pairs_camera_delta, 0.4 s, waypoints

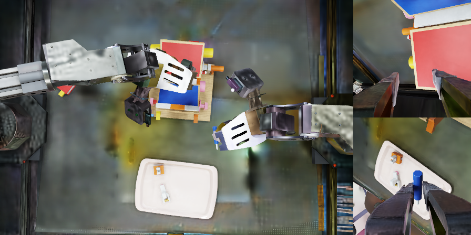R 92 38 645, -53 12 84, 80 -27 54, 8. L 17 -108 649, 49 -8 87, -81 -42 42, 33. Camera 846, -1 -4 -100

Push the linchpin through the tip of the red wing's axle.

R: position x=+20 y=-92 z=-31 rotation rx=+34.2 ry=-22.0 rz=-13.3 grip=-8 | L: position x=+2 y=+2 z=-8 rotation rx=+0.5 ry=+0.7 rz=+0.5 grip=-1
